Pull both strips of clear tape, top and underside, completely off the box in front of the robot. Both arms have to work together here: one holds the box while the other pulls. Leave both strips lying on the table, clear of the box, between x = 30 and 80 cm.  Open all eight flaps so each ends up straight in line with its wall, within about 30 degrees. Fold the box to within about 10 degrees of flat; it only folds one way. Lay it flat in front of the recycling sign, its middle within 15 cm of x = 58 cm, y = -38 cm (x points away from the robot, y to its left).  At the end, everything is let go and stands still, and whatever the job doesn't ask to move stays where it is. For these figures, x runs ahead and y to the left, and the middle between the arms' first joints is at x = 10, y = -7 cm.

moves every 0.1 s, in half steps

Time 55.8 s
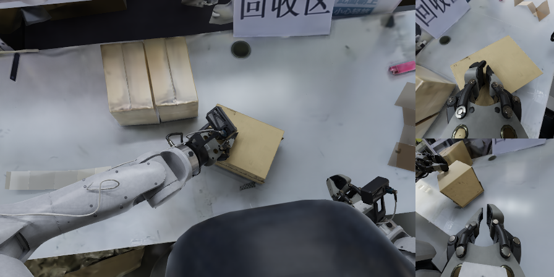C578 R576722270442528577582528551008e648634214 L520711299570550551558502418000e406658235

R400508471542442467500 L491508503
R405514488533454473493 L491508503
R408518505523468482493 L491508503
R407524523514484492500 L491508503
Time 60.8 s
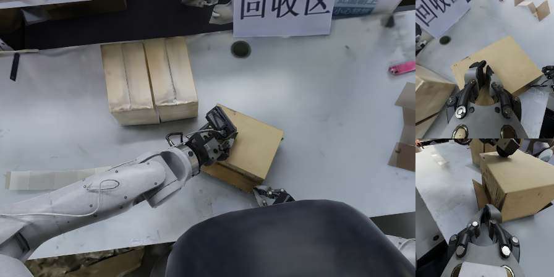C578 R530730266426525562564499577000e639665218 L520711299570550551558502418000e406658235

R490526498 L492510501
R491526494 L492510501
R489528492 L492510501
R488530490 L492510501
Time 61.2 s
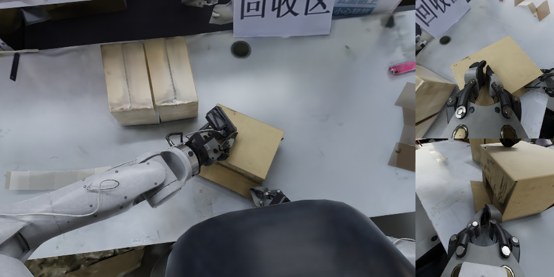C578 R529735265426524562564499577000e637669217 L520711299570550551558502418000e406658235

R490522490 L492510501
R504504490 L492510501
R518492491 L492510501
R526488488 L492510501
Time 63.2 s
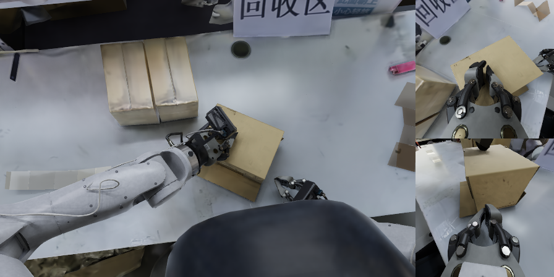C578 R546731272425525562564500577000e643656217 L520711299570550551558502418000e406658235

R509500528 L492510501
R509502530 L492510501
R511500532 L492510501
R509500532 L492510501
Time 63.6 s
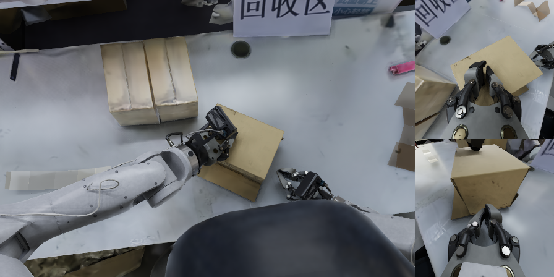C578 R548731278425525562564500577000e643656218 L520711299570550551558502418000e406658235

R509500532e499506496 L492510501
R509500532e499508496 L492510501
R508502524 L492510501
R506502523 L492510501
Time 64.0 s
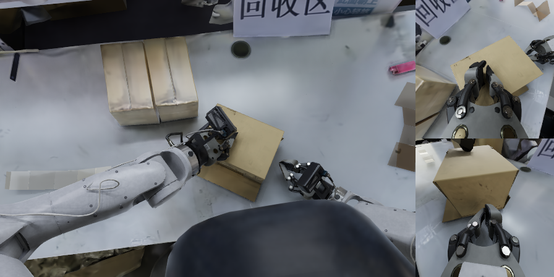C578 R550731283425525562564500577000e643656218 L520711299570550551558502418000e406658235

R505500527 L492510501
R507498532 L492510501
R509500532 L492510501
R509500532 L492510501
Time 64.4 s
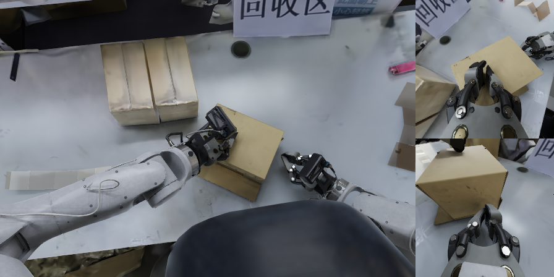C578 R551732289425525562564500577000e643657219 L520711299570550551558502418000e406658235

R509500532 L492510501
R505498527 L492510501
R496500526 L492510501
R487502526 L492510501
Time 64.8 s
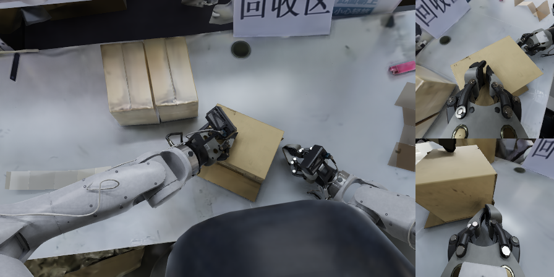C578 R552732294426525562564500577000e642658220 L520711299570550551558502418000e406658235

R486500520 L492510501
R498498522 L492510501
R506498525 L492510501
R508498524 L492510501
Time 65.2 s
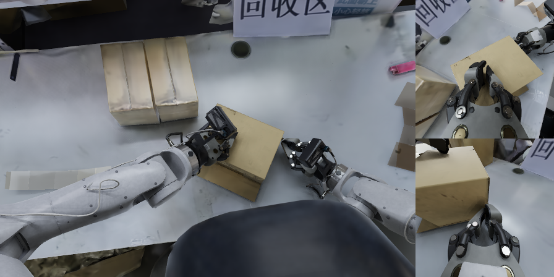C578 R552732298426525562564500577000e641660221 L520711299570550551558502418000e406658235

R506498523 L492510501
R510498526 L492510501
R508498524 L492510501
R508500524 L492510501
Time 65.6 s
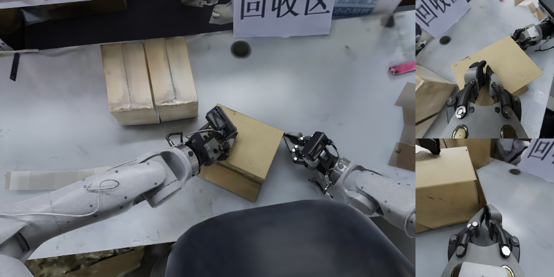C578 R554732302425525562564500577000e641661222 L520711299570550551558502418000e406658235

R508502526 L492510501
R511502530 L492510501
R508500524 L492510501
R508496524 L492510501
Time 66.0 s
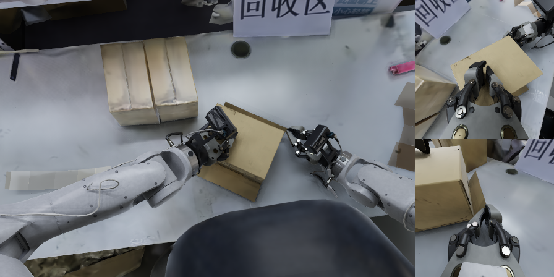C578 R556733306425525562564500577000e640662223 L520711299570550551558502418000e406658235

R510494524 L492510501
R512494524 L492510501
R506486511 L492510501
R500476498 L492510501
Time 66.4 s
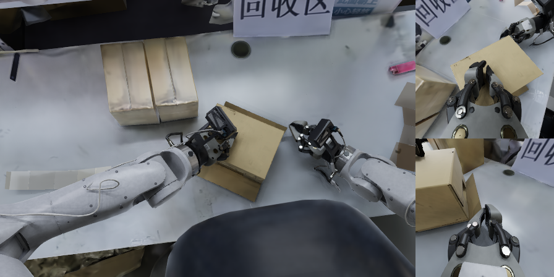C578 R558731309426525562564500577000e640661223 L520711299570550551558502418000e406658235

R499468492 L492510501
R502470490 L492510501
R501480492 L492510501
R488492500 L492510501
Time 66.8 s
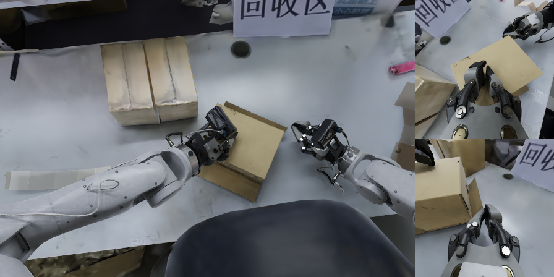C578 R558726307426525562564500577000e642658222 L520711299570550551558502418000e406658235

R475500504 L492510501
R467500504e490526498 L492510501
R464498506e490526498 L492510501
R469500503 L492510501
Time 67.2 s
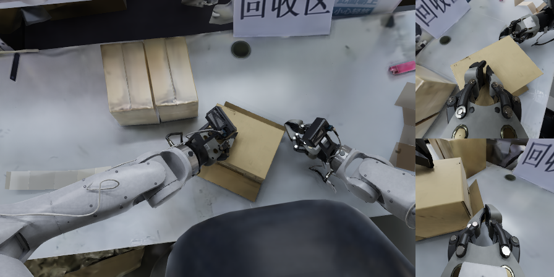C578 R553727308426525562564499577000e641661222 L520711299570550551558502418000e406658235

R477512502 L492510501
R487522506 L492510501
R493528507 L492510501
R491526503 L492510501
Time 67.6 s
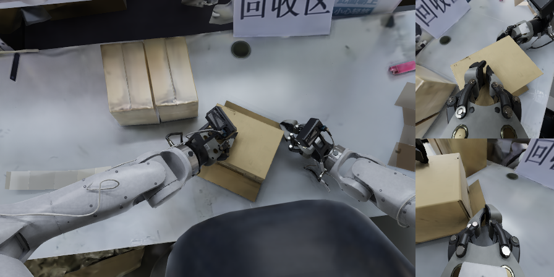C578 R551731309426525562564499577000e638665223 L520711299570550551558502418000e406658235

R493526505 L492510501
R494526509 L492510501
R496528511 L492510501
R497520508 L492510501
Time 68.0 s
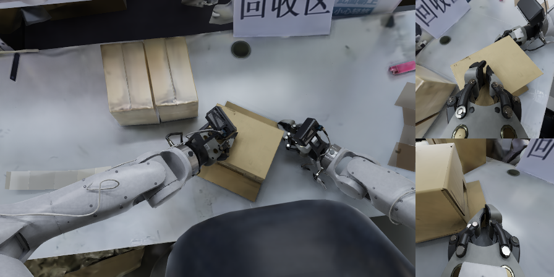C578 R550736311426525562564500577000e636668224 L520711299570549551558502418000e406658235

R505504497 L492510501
R514492488 L492510501
R519490485 L492510501
R519492485 L492510501
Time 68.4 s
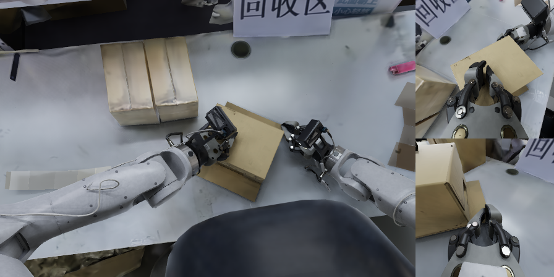C578 R553735310426525562564500577000e637667223 L520711299570549551558502418000e406658235

R515492486 L492510501
R514492488 L492510501
R510492491 L492510501
R510492491 L492510501
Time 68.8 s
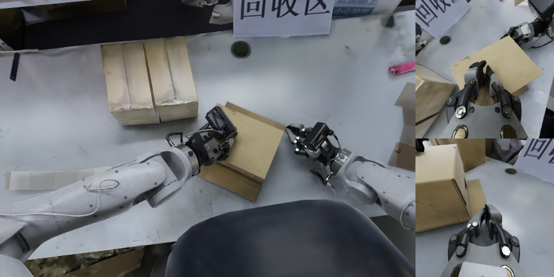C578 R556734307426525562564500577000e639664222 L520711299570549551558502418000e406658235

R509492493 L492510501
R509494493 L492510501
R507494493 L492510501
R507494493 L492510501
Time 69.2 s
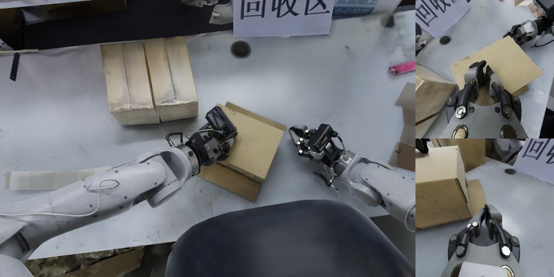C578 R558733306426525562564500577000e640662222 L520711299570549551558502418000e406658235

R507494495 L492510501
R505494495 L492510501
R505494495 L492510501
R507494495 L492510501
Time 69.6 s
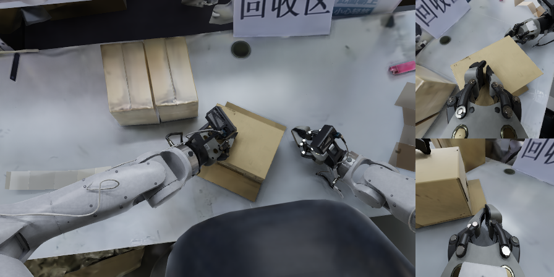C578 R560732305426525562564500577000e641660221 L520711299570549551558502418000e406658235

R507494493 L492510501
R505494493 L492510501
R505496495 L492510501
R507496495 L492510501
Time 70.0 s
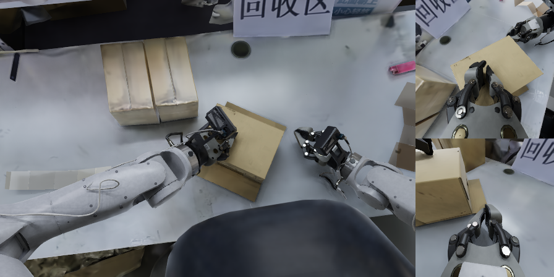C578 R561731304426525562564499577000e642659221 L520711299570549551558502418000e406658235

R507496495 L492510501
R503496494 L492510501
R499498496 L492510501
L492510501
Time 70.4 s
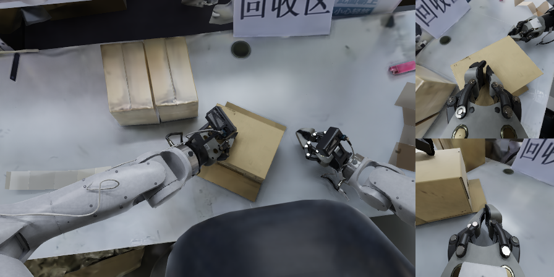C578 R562730304426525562564500577000e642657220 L520711299570549551558502418000e406658235

L492510501
L492510501
L492510501
L492510501
L492510501
L492510501
L492510501
L492510501
L492510501
L492510501
L492510501
R502500488 L498502498
R502502478 L505494495
R503506470 L514488490
R503506470 L520482489
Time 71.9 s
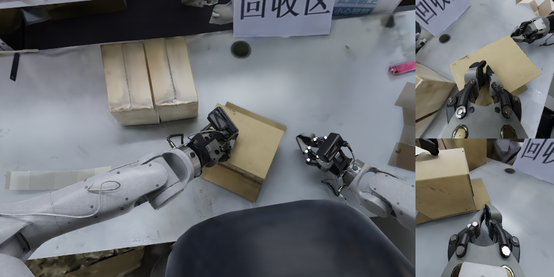C578 R562731299426524562564500577000e643656219 L521711298569552551559502419000e407658235

R503504472 L526482490
R502504476 L528490491
R502504478 L531494487
R502504478 L531496485
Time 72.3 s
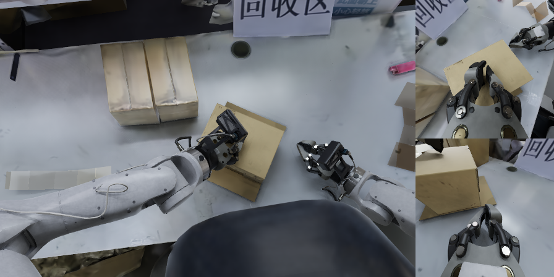C578 R562731295426524562564500577000e644655218 L525710296569551551559502419000e409659237

R502504478 L531496485
R501504480 L529496487
R500502478 L518504491
R498502473 L509512495e507516493
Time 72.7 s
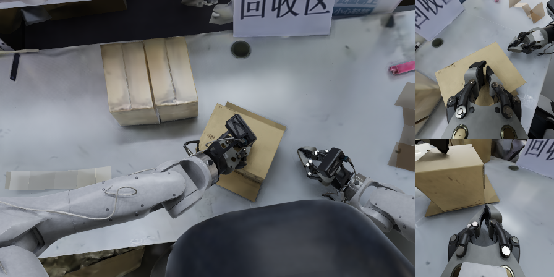C578 R562731291426524562564500577000e644653217 L530711294569551551558502419000e412661239

R497504469 L502516500e504518490
R498504475 L502512502
R494502477 L504510499
R490500476 L509510495
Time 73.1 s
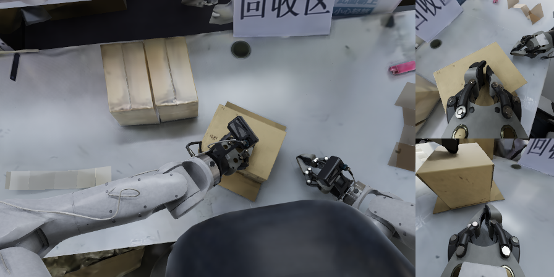C578 R561732286426524562564500576000e645652217 L532711293570550551558502419000e413663238

R487500471 L513510494
R491500482 L507510495
R491500484 L508510491
R491500482 L510510491
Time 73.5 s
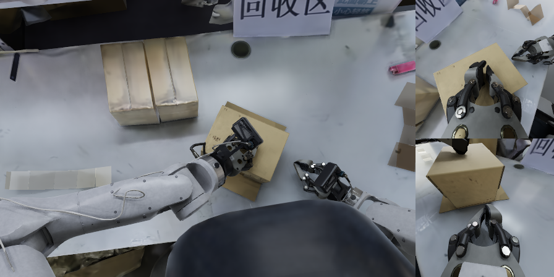C578 R559732282426524562564500577000e645652216 L534711293570550552559502419000e415664239

R488500478 L514510488
R491500480 L512510490
R491500482 L512508490
R492500485 L510510490
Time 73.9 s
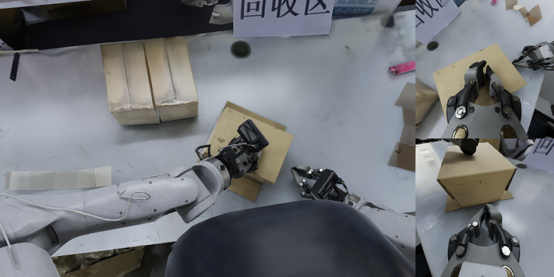C578 R557732278426525562564500577000e645652216 L537711292570550552559502419000e417665240

R492500486 L510510490
R492500486 L510510490
R492500488 L508512491
R494500489 L506512491
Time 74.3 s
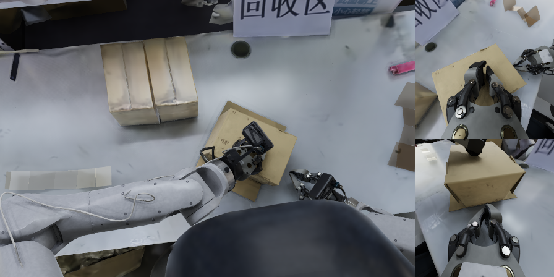C578 R556732276426525562564500577000e645652215 L540711290570549552558502419000e419666241

R495500491 L503512492
R495500491 L501512494
R493498491 L499512496
R493498491 L497512495
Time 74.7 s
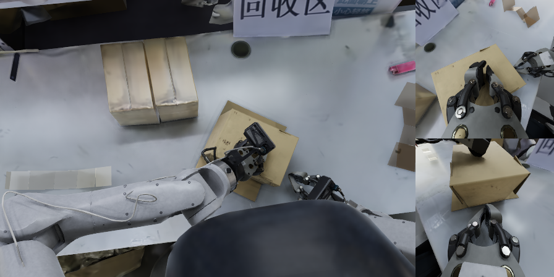C578 R555732274426525562564500577000e645652215 L540711290570549552558502419000e419666241

R493500491 L494512497
R493502491 L494512497
R493500491 L494512497
R493500491 L494512497
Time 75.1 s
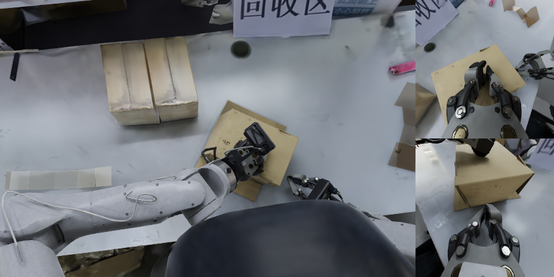C578 R554732273426525562564500577000e645652215 L540711290570549552558502419000e419666241

R493500491 L494512497
R493500491 L494512497
R495500493 L494512497
R496500497 L494512497
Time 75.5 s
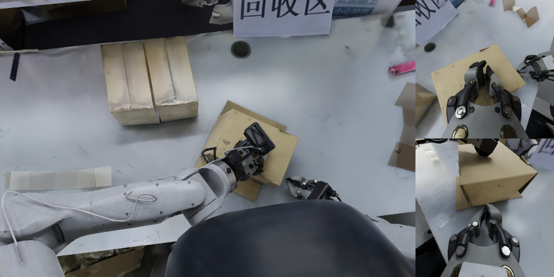C578 R553731271426525562564500577000e645653215 L540711290570549552558502419000e419666241

L494512497
L494512497
L494512497
L494512497
L494512497
L494512497
L494512497
L494512497
L494512497
L494512497
L494512497
R490496500500502500500 L494512497
R478492500 L494510497
R471488501 L494510497
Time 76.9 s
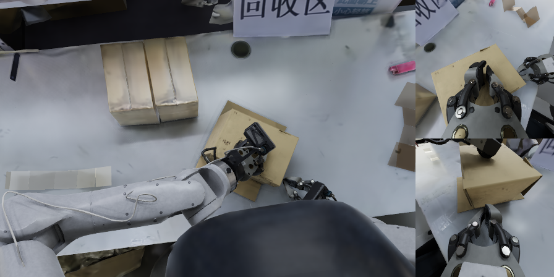C578 R550731271426525563565500576000e645654215 L540711290570549552558502419000e419666241

R475490502502502500500 L494512497
R479492503 L494512497
R478492500 L494510497
R481496491 L494510497
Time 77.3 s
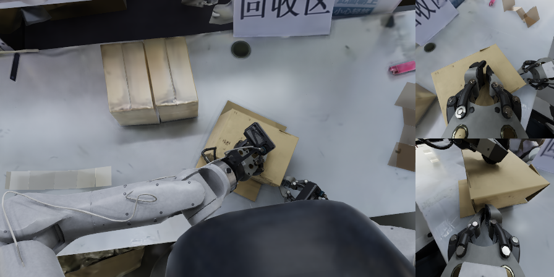C578 R546729272427525564566499575000e644655215 L540711290570549552558502419000e419666241

R485496481 L494512497
R488498478 L497512495
R486500475 L497512495
R486500473 L497512495
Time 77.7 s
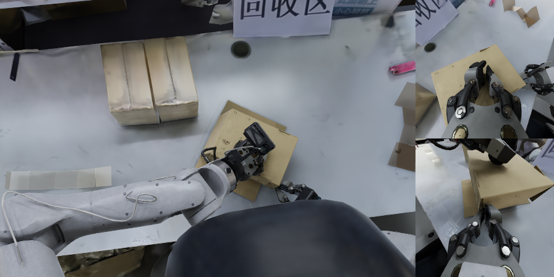C578 R544729268427525564566498575000e644656214 L540711290570549552558502419000e419666241

R488500476 L497510495
R488498476 L497510495
R486496473 L497512495
R488496476 L497512495
